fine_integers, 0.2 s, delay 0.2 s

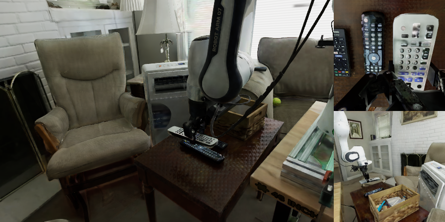R 354 227 126, 11 -3 -99, -7 100 -3, 49. Camera -20 682 523, 68 -59 -44, -68 -73 -7
35435,22724,12552,-1024,30351,-456,4947

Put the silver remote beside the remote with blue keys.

36196,24000,5792,-623,30042,-505,990
